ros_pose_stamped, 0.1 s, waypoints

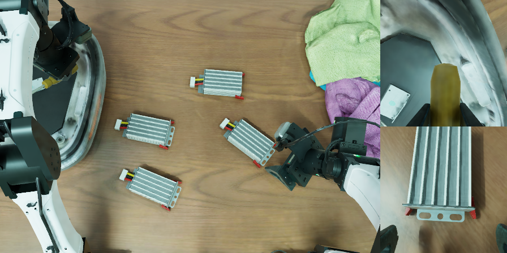R 262 -192 37, 35 53 -77, 81 -59 -4, 83. L 421 303 158, 4 0 -100, -55 -84 -2, 23. Camera 30 27 906, 33 -1 -94, 0 -100 1
right_pose: {position: {x: 0.2619, y: -0.1923, z: 0.0366}, orientation: {x: -0.842, y: -0.420, z: -0.295, w: 0.168}}
right_gripper: {position: 0.0833}
left_pose: {position: {x: 0.4209, y: 0.3029, z: 0.1579}, orientation: {x: -0.958, y: 0.286, z: -0.017, w: 0.007}}
left_gripper: {position: 0.0234}

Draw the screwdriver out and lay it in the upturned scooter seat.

right_pose: {position: {x: 0.2623, y: -0.1914, z: 0.0369}, orientation: {x: -0.842, y: -0.420, z: -0.295, w: 0.169}}
right_gripper: {position: 0.0841}
left_pose: {position: {x: 0.4241, y: 0.3341, z: 0.1218}, orientation: {x: -0.959, y: 0.283, z: -0.018, w: 0.008}}
left_gripper: {position: 0.0171}
